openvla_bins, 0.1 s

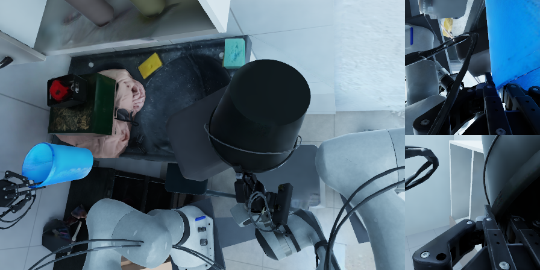R 94 80 737, -40 -68 -61, 34 -73 60, 13. L -506 158 880, 91 -18 38, -22 -97 7, 10. Camera 950, -43 -24 -87

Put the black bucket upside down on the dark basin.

123 131 132 130 133 123 0 128 128 128 128 128 128 0
